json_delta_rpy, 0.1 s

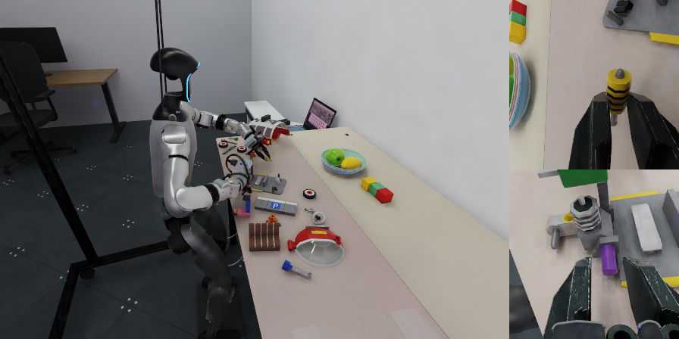R 216 -59 42, 41 80 -43, 84 -52 -17, 21. L 340 73 53, 48 -69 -54, -72 3 -69, 13. Camera 69 -845 587, 20 83 -53, 97 -23 0

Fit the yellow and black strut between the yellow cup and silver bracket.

{"left": {"position": {"x": -4.0, "y": -1.1, "z": -0.2}, "rotation": {"roll": -2.8, "pitch": 2.6, "yaw": 0.6}, "grip": 0.00}}
